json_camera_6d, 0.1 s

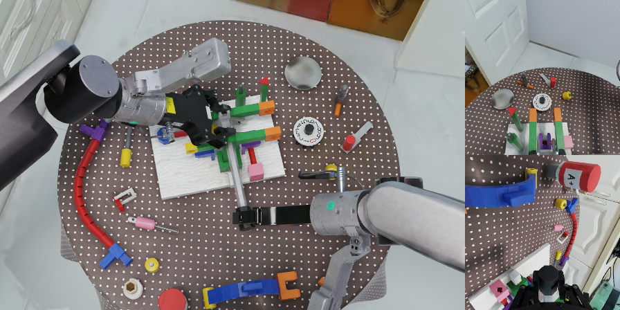R 24 96 971, -72 11 68, -69 -9 -72, 24. L -15 -53 989, 69 11 71, 20 92 -33, 31. Camera 1075, 0 -32 -95
{"right": {"position": [0.024, 0.096, 0.971], "rotation": [0.014, 0.990, -0.144, -0.690, -0.095, -0.718], "gripper": 0.024}, "left": {"position": [-0.015, -0.053, 0.989], "rotation": [0.695, -0.368, -0.617, 0.197, 0.924, -0.328], "gripper": 0.031}}

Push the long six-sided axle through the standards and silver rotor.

{"right": {"position": [0.023, 0.088, 0.973], "rotation": [0.015, 0.990, -0.143, -0.691, -0.094, -0.717], "gripper": 0.000}, "left": {"position": [-0.015, -0.053, 0.989], "rotation": [0.695, -0.368, -0.617, 0.196, 0.924, -0.329], "gripper": 0.000}}
